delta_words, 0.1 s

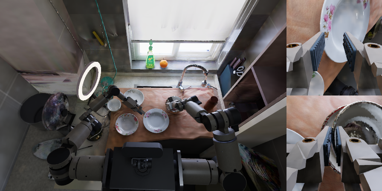R 182 1120 574, -5 86 51, 94 -12 30, 6. L -30 1164 517, 66 69 -29, 64 -72 -26, 25. Camera 1238, -2 87 50, 100 2 0

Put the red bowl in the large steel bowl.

R down 6 tipaway 0 close 6 L right 0 tipaway 0 open 1
